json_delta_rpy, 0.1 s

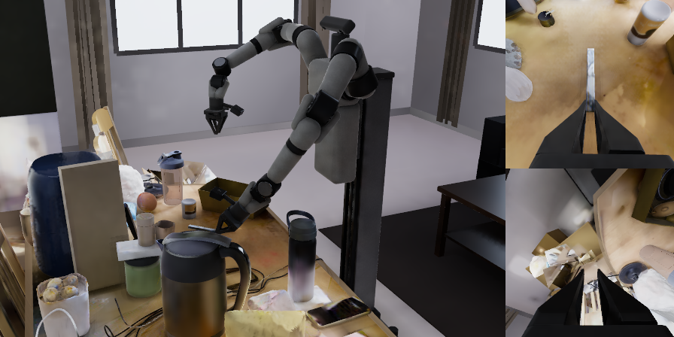R 306 -384 212, 0 1 -100, 66 75 1, 21. L 451 121 35, 51 -45 -73, -66 -75 1, 13. Camera 913 1703 845, -32 -88 -34, -94 34 0

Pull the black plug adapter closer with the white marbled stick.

{"right": {"grip": 0.23}, "left": {"position": {"x": 8.6, "y": 2.9, "z": 1.4}, "rotation": {"roll": -0.1, "pitch": 0.0, "yaw": 2.0}, "grip": 0.00}}
